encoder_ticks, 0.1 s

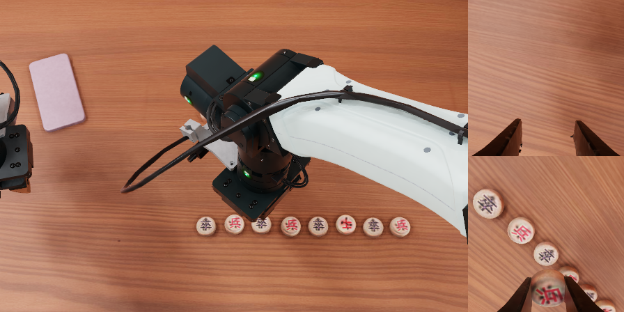R joints 45 107 76 -58 -1 -4, 244 -5 74, 1 2 -100, 75 -66 -1, 23. L joints 13 90 58 -58 0 1, 254 309 86, 1 1 -100, 22 -98 -1, 33. Camera -7 20 707, 44 1 -90, 1 -100 0
2566,3264,2916,1387,2041,2000,23,2191,3071,2711,1388,2044,2061,33

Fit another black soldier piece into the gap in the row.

2679,3387,3093,1366,2046,1900,0,2238,3111,2749,1381,2048,2084,32
